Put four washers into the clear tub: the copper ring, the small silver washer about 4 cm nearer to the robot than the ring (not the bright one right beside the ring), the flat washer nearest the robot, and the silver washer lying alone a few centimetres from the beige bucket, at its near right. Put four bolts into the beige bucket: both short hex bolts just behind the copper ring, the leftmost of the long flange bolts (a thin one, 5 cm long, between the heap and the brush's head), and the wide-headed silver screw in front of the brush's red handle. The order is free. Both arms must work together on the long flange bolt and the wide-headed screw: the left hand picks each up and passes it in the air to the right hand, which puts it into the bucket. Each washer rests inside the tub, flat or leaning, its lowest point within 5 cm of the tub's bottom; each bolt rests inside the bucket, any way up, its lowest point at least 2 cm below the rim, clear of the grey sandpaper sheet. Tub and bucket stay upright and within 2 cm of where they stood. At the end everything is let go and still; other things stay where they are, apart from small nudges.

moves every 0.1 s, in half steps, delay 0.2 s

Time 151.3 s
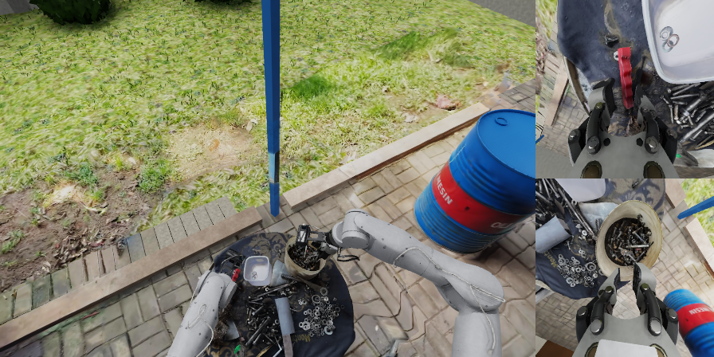C552 R547740355464592517534496594021e635685297 L460771329498594535591516461031e440702234

R602494506512544526500 L523504489
R587500502509536522500 L521502491
R561502501505524515500 L517504489
R545502500502514507500 L515504488
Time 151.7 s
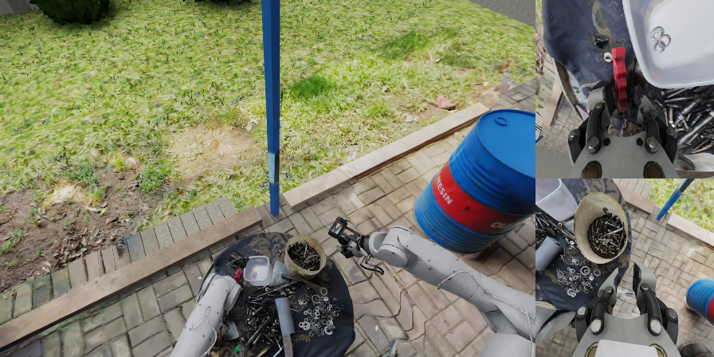C552 R566737356456581538562497578021e656689283 L464772328498594535591516461031e440703234

R522498499501506503500 L512504490
R508498501 L512504492
L507504494
L502504494
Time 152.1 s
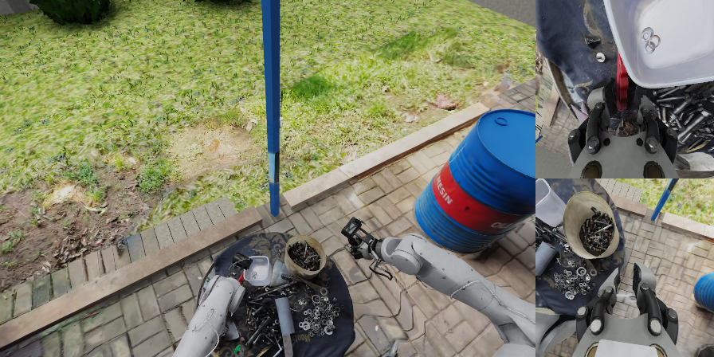C552 R571737356456579542567498575021e661691278 L467772326498594535591517461031e440703234

L500504496
L500504496
L500504496
L500504496
